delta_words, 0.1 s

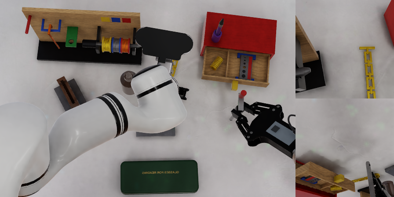R 178 790 190, -59 54 60, -72 -1 -70, 16. L 43 899 268, 9 95 30, 96 0 -27, 37. Camera 916, 0 96 26, 100 0 0

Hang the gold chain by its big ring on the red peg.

R right 0 close 7 L down 1 tipaway 0 close 37
